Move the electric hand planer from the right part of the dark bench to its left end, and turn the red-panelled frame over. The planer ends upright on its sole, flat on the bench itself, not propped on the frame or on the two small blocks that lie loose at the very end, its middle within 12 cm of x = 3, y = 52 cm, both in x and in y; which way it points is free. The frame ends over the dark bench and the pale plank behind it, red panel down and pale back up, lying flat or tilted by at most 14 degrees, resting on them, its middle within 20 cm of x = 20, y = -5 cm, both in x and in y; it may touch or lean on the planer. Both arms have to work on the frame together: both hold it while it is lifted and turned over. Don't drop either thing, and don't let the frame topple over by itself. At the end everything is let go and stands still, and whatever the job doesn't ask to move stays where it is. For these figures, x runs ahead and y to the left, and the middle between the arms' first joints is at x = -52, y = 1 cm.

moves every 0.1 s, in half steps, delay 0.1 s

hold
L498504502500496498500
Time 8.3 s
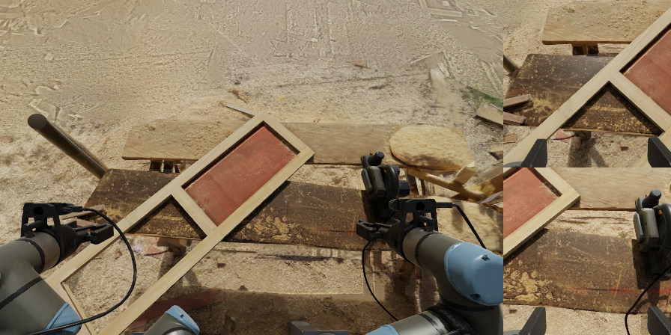C565 R583674288501588547600499500088 L399671288497587550600503500087

L494508506498492494500
L489512513498486492500
L485516515495484490500
L483518519495480488500
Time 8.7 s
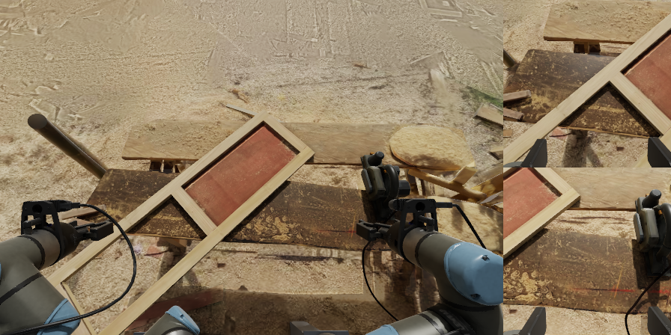C565 R583674288501588547600499500088 L397672290498587549600499506087

L483526521495476486500
L481528525495472484500
L479534527493468482500
L476540529491464480500
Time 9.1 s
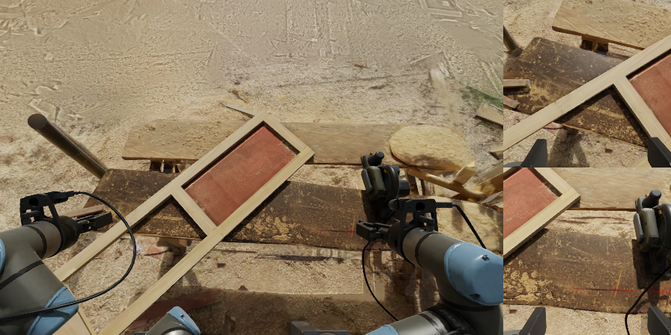C565 R583674288501588547600499500088 L394677293498589546597491522087

L476540531491462480500
L476544533491460480500
L476550535491458480500
L476554535489454481500
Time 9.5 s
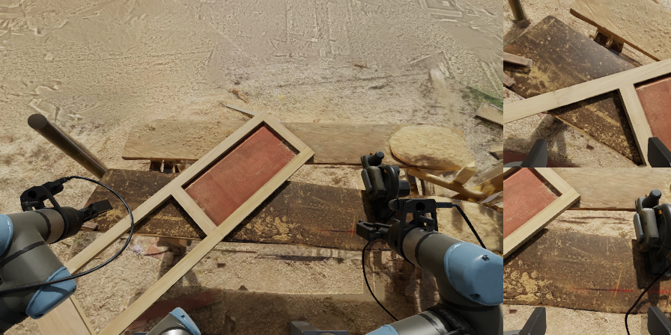C565 R583674288501588547600499500088 L390685299499592540587481546087

L478558535489452481500
L480562535487450481500
L480564537489450483500
L482570535487448483500
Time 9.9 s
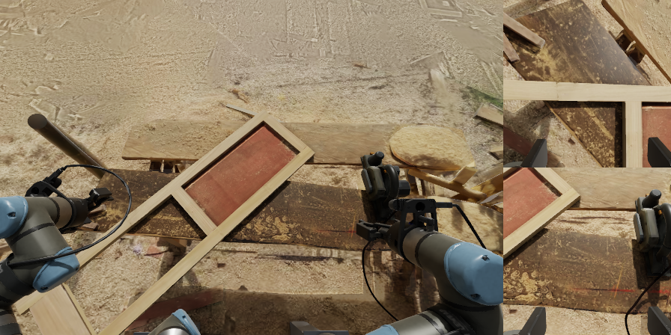C565 R583674288501588547600499500088 L386696306500594533565475571087

L484572535487448485500
L488574535485446485500
L488574535487446487500
L490576533487446489500
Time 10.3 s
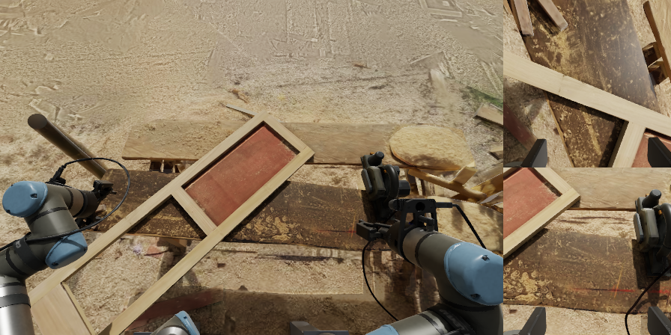C565 R583674288501588547600499500088 L383709312500597525535477591087

L492576528487448491500
L495580526485448491500
L497580524486448493500
L499578524488450493500
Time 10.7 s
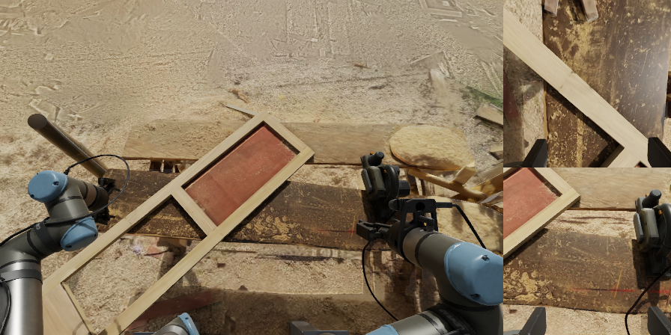C565 R583674288501588547600499500088 L382723317499599516501484599087

L501574522490452495500
L501574518490454497500
L503572514488456499500
L505570512488458499500
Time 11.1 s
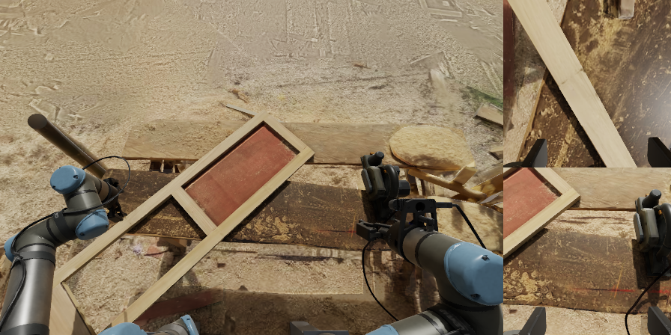C565 R583674288501588547600499500088 L382737321498600508470491595087

L505564512490460499500
L505558512492462500500
L505554510492466500500
L506548508494470502500
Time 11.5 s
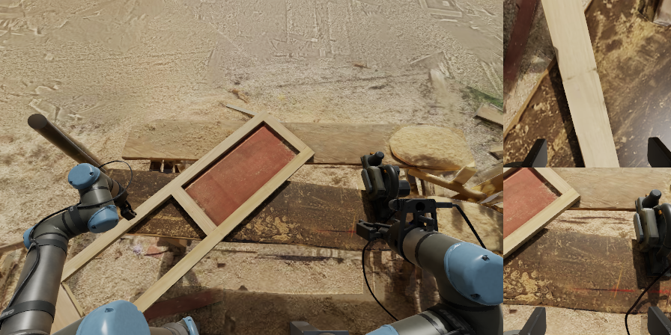C565 R583674288501588547600499500088 L383749323498600501447497585087

L504542506494476502500
L504536504496480502500
L504530502496484500500
L502520504498488500500
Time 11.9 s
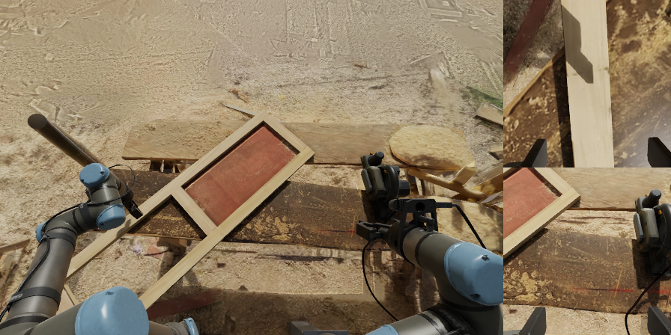C565 R583674288501588547600499500088 L384756324497600498435500576087

L502514502498492500500
L500506502
hold
hold
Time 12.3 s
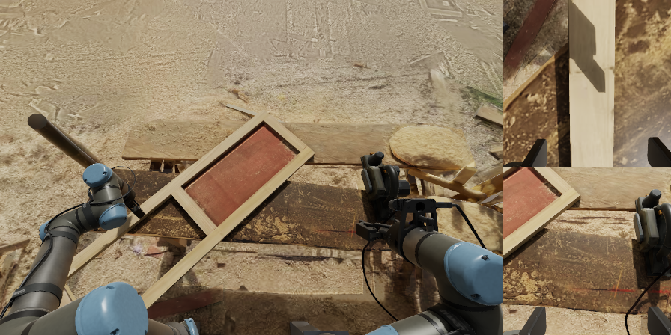C565 R583674288501588547600499500088 L384758324497600497431500572087

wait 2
R496498504500498500500
R489494517498492498500
R474488533498484494500
R459482554496476492500
R444480571495466490500
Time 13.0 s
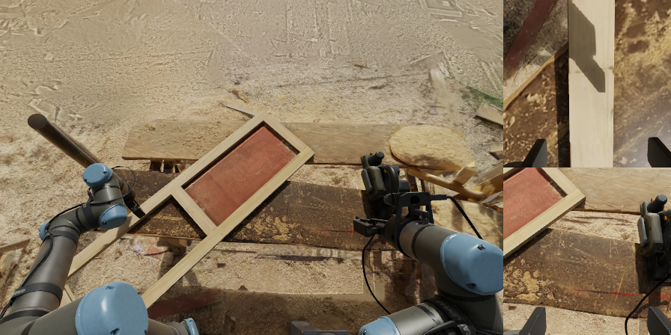C565 R580672292500589546600497506088 L384758324497600497431500572087

R429478588493458488500
R413482603493452486500
R398488618491446484500
R383498626491442484500
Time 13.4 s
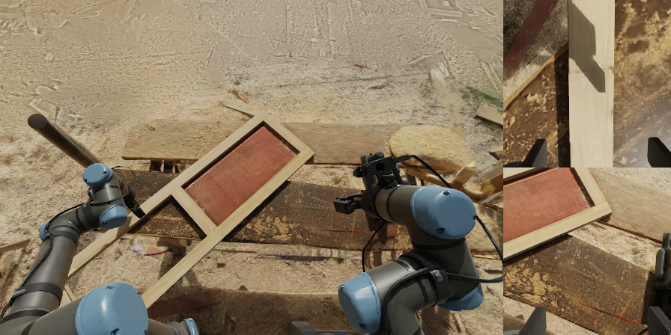C565 R567669309495591542594490533088 L384758324497600497431500572087

R367510635491436484500
R353524638491432484500
R341542641491428484500
R329560637493426486500
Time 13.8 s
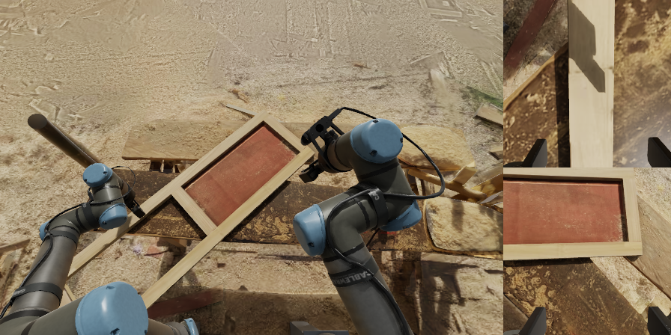C565 R542671334489594533571484568088 L384758324497600497431500572087

R319578634493424488500
R314596624493424488500
R310614612493424488500
R313630598495424490500
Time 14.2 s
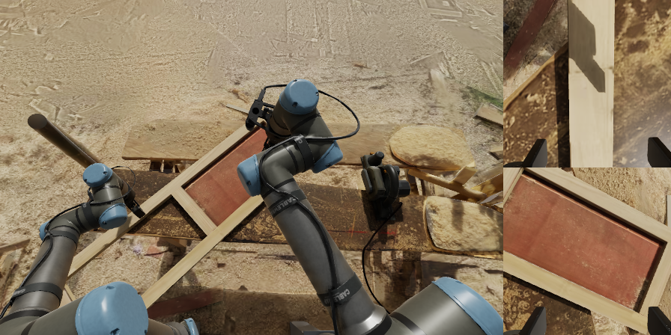C565 R509686358483596522529484594088 L384758324497600497431500572087

R316642582496426492500
R323650568496428494500
R330656551496432494500
R346658534496436496500
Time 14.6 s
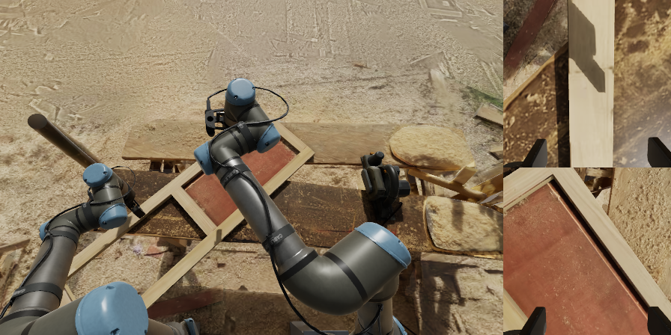C565 R476712372480597510482486597088 L384758324497600497431500572087

R361654521496442496500
R378646511496446498500
R394634502496452500500
R412618495496460500500
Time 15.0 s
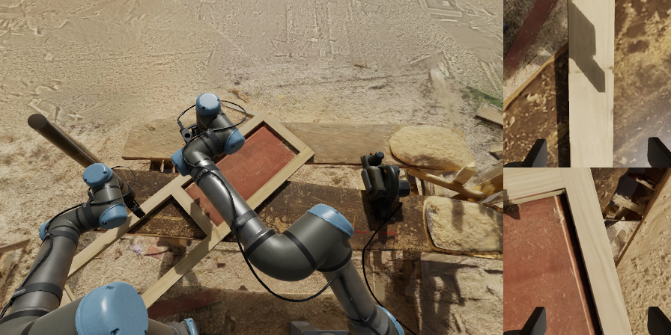C565 R451739376480598500448489585088 L384758324497600497431500572087

R432596494498468500500
R450572495500476500500
R472544496500486500500
R486518497
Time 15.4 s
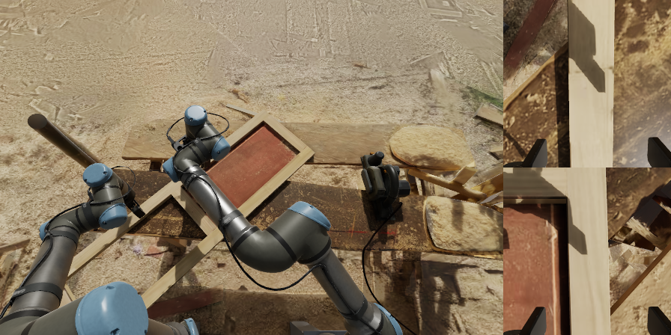C565 R439755375480598495433490573088 L384758324497600497431500572087

R496506498
hold
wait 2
R498514498498500498491 L500512498500500500491
R498524496496500496491 L500524496500500500491
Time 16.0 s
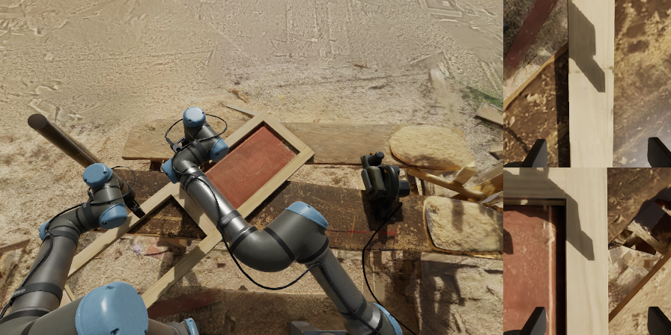C565 R438757375480598495432490572087 L384758324497600497431500572087

R498530494494498496492 L502532494498500500491
R498526494496500496500 L502528494
R498524494496500496500 L502526494
R498522496 L502524496
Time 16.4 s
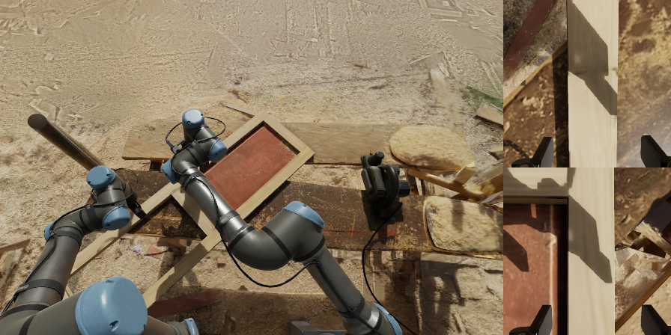C565 R438762374483598492431494572079 L384763323496600496431500572078

R498520496498498496500 L500522496
R498516496498498498500 L500520496
R500514498 L500516496
R500512498498500498493 L500514496500498500493
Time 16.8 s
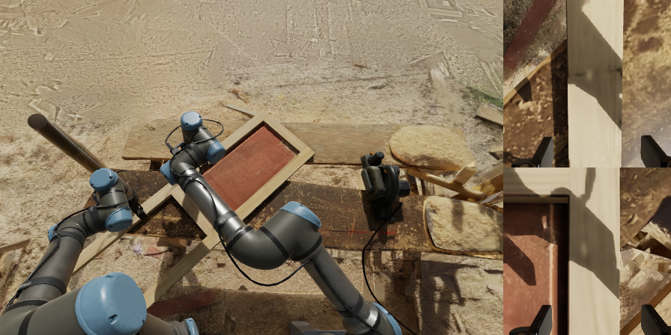C565 R437765373484598490430496572079 L384767323496600496431500573078

R500512500498502498493 L500514496500498500493
R500514500498502498493 L500514496500500500493
R498510500 L500512498
R498508500 L500510498
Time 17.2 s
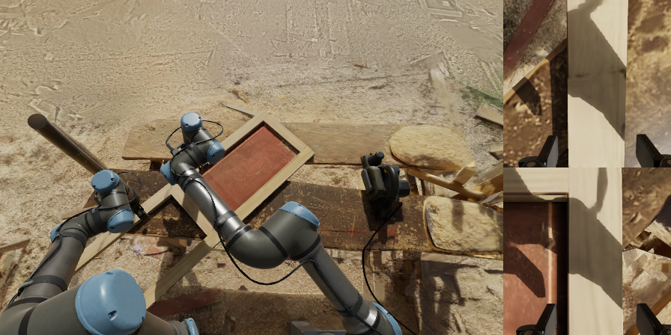C565 R437768373485598489431498572072 L384769323496600496431500572071

R498508498498500498500 L500510496
R498508498 L500510496
R500508498 L500510496
R500506500 L498510498
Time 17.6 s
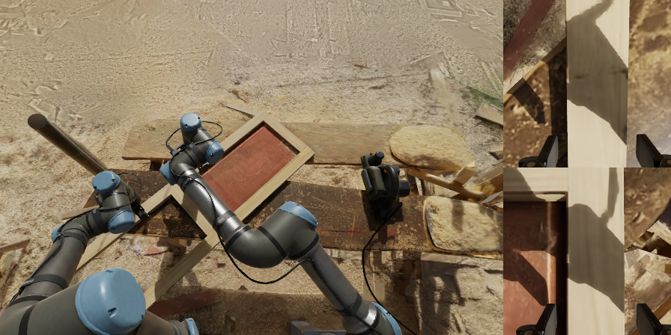C565 R437769373486598488431499572072 L384770323496600496431500572071

R500506500 L498508498
R498504500 L500506498
R500506498 L500506498
R500506498 L500508498
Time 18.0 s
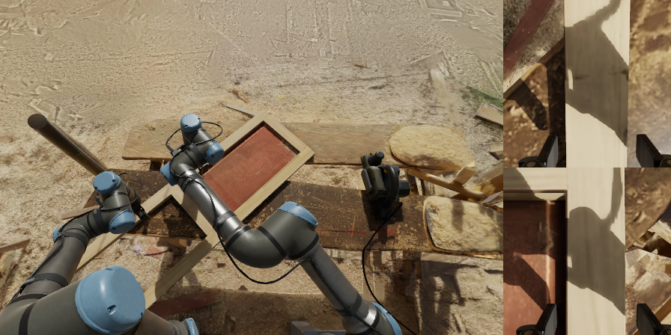C565 R437770373486598488431499572072 L384771323496600496431500572071

R500506498 L500508498
R498498500500500498500 L500506496
R498500500500500498494 L500506496500500500494
R500502500498500498494 L500506496500500500494
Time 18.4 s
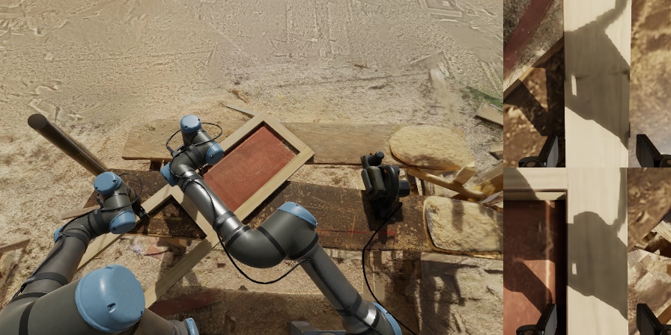C565 R437771373487598488431500572072 L384772323496600496431500572071

R500506500498500500494 L500508498500500500494
R500506500 L500508498
L500506498
R500502502500500500460 L500502498500498500460
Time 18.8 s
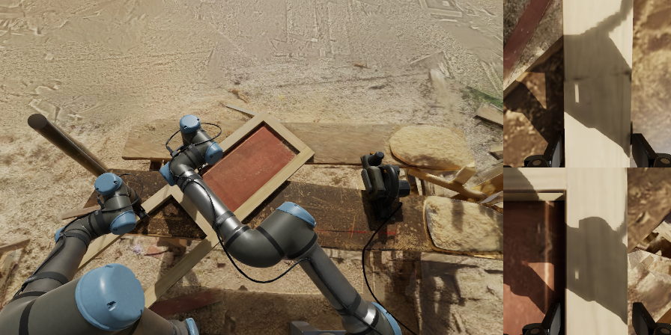C565 R436772372487598487431500572066 L384773323496600497431500573065

R502502500500500500460 L500502498500498500460
R502500500500500500460 L500502498500500500460
R500500500 L500500500
hold
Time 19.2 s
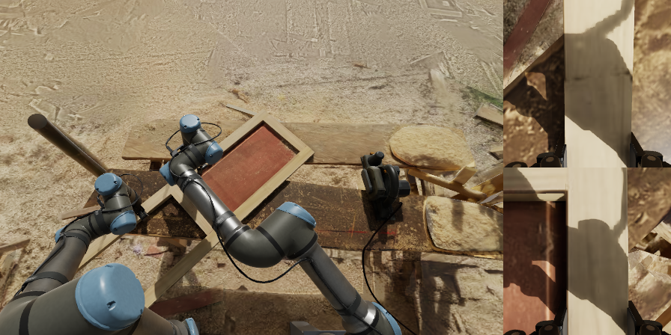C565 R436771372487598487431500572050 L384773323496600497431500572051

R500498500 L498502502
R500498500500500500514 L500500500500498500514
R502496500 L500498498
R502494500
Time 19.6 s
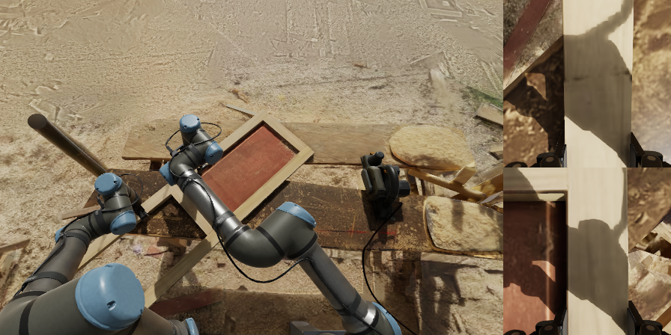C565 R436771372487598487431500572053 L384774323496600497431500572052

R502494500500500500495 L500498498500500500496
R500492500500500500486 L500498498500500500486
R500492500500500502487 L500498498500500500486
R502488500
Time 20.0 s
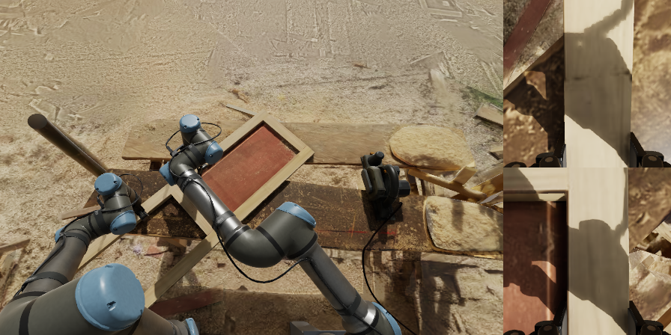C565 R436771372487598487431501572051 L384773323496600497430500572051

R502488500
R502490500
R500490502
R500490502
R500490502
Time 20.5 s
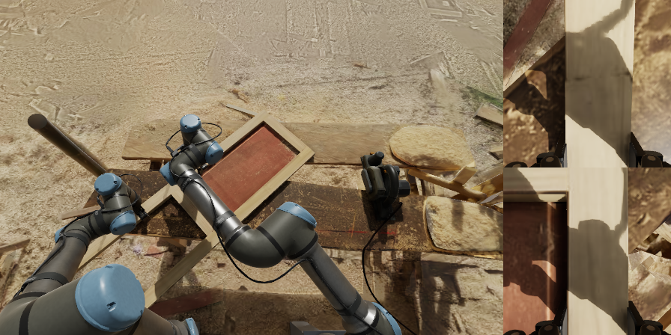C565 R436771372487598487431500572051 L384773323496600497430500572051

R500496502502500500460 L500502500500502500460
R500498504502500498460 L502502500500502500460
R500498504502500498460 L502504500500502500460
R500500506 L502504500
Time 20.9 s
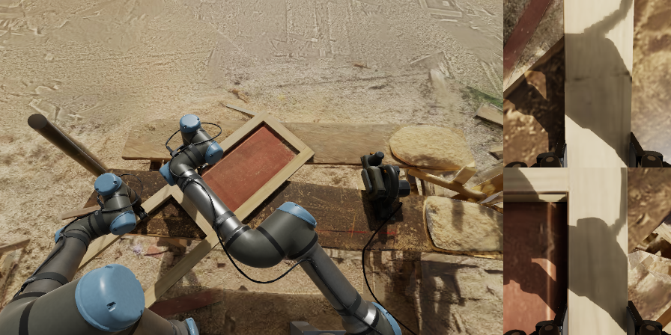C565 R436771372487598487430500572050 L384773323496600497431500572051

R500500504 L502504500
R500500504 L502504500
L502504498
L502504498
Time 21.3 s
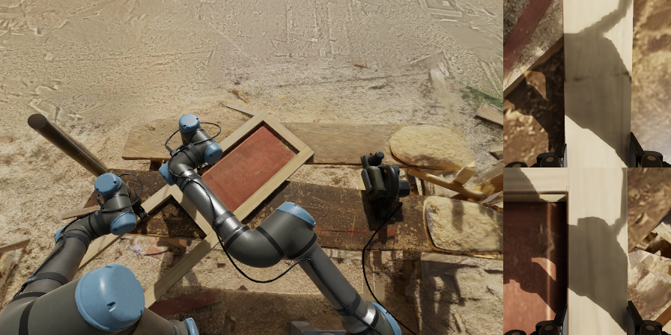C565 R436771372488598487430501572050 L384773323496600497431499572051

L502504498
L502504498
L502504498
L502504498
L502504498
R502496502504502502490 L502500498
R502490502 L504494498502500502490
R500500500500500500490 L500500500500500500490
R500500500 L500500500
L496510504
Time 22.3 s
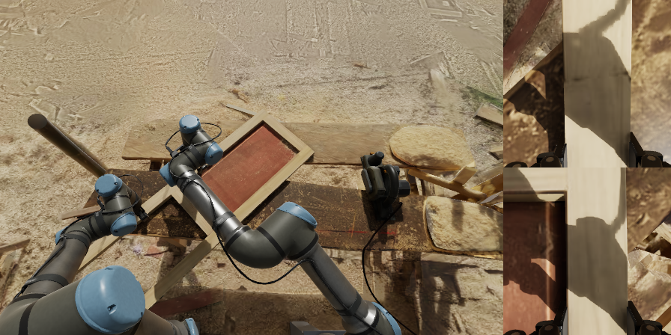C565 R436771372487598488431500572050 L384773322496600497431499572051

L500508500
R502496500 L504500496
R502494502 L504508496
R500494502 L504504498
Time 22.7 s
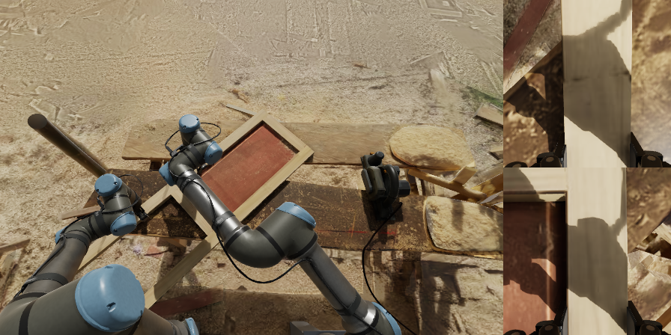C565 R436771372487598487430500572050 L384774322496600497431499572051

R500494504 L502504502
R500494504 L502516500
R502496504 L500516504
R500496502 L500512500
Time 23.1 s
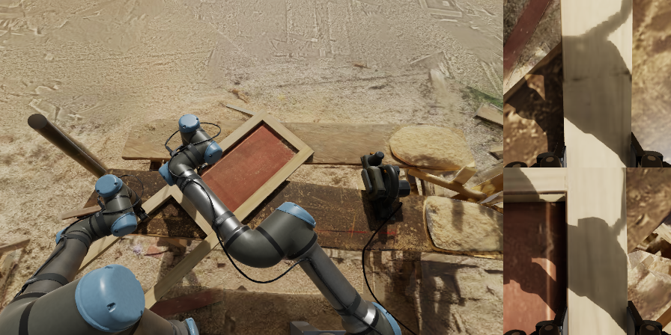C565 R436771372487598487430501572050 L384774322496600497431499572051

R502496504 L500514504
R500494502 L502512500
R500496504 L502512502
R500496502 L502514502
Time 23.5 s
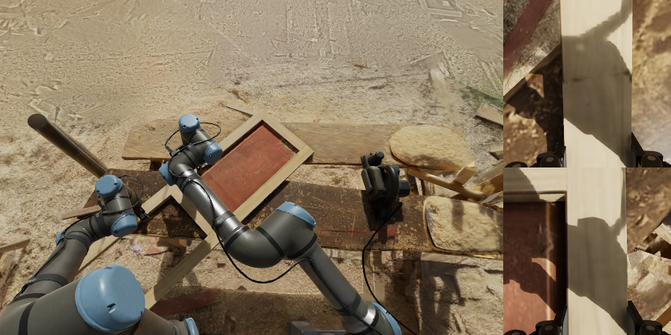C565 R436770372487598487430501572050 L384774322496600497431499572051

L500514504
L502510500
R502496504 L502508502
R500496502 L504512500
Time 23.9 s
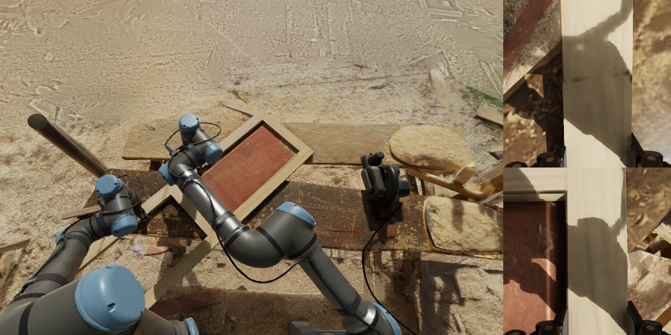C565 R436771372487598487430501572050 L384774322496600497431499572051

R502496504 L502510504
R500496502 L502510502
R502498504 L500510506
L502510502
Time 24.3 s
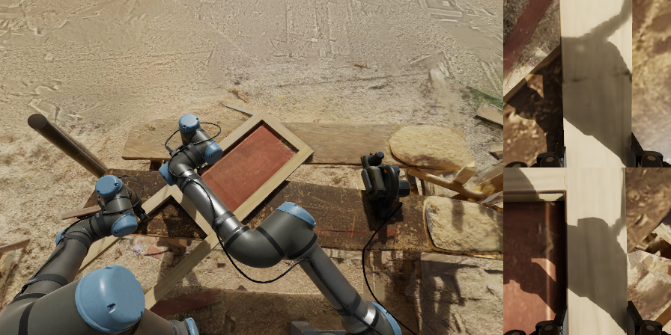C565 R436771372487598487430500572050 L384774321496600497431499572051

R502498502 L500510504
L502510498
L500508502
R500496502 L500510504
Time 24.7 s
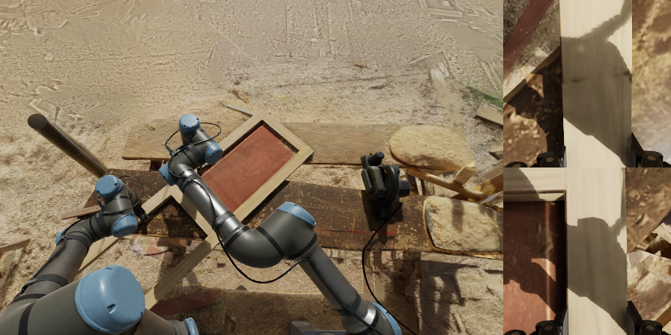C565 R436771372487598487430500572050 L384774321496600497431499572051

R500496502 L500510506
L502510504
L500508504
L502508502
L502508504
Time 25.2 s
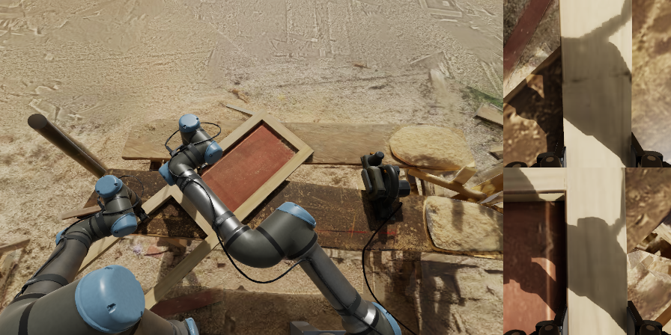C565 R436770372487598487430500572050 L384774321496600497431499572051

L502508502
L500506504
L500508504
L502506502
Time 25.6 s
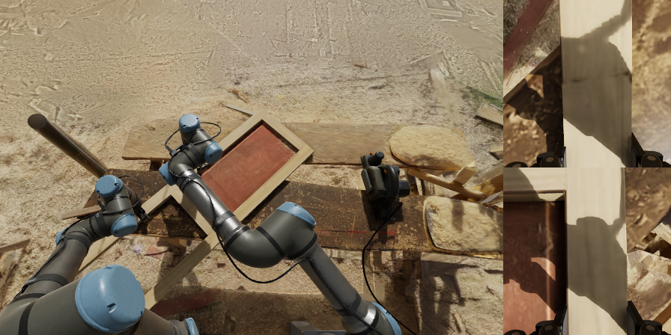C565 R436770372487598487431500572050 L384774321496600497431499572051

L502508504
L502504500
L502506502
L502504500
